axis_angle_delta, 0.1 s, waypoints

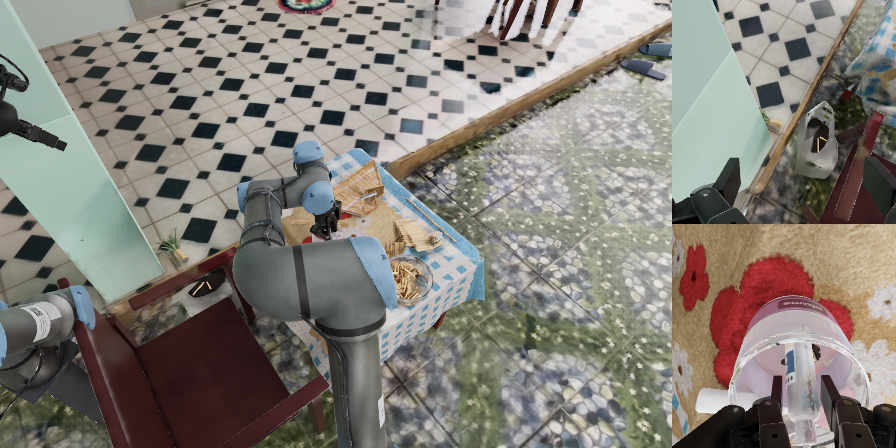R 641 -164 65, -2 -21 -98, 99 -10 0, 31. L 378 437 417, 48 -2 -87, -2 -100 1, 88. Camera -53 -496 1087, 57 26 -78, 42 -91 0

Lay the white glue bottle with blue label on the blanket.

right position: 0.1 0.0 0.0; rotation: 0.48 0.02 -0.88 0.9; gripper: 0.0
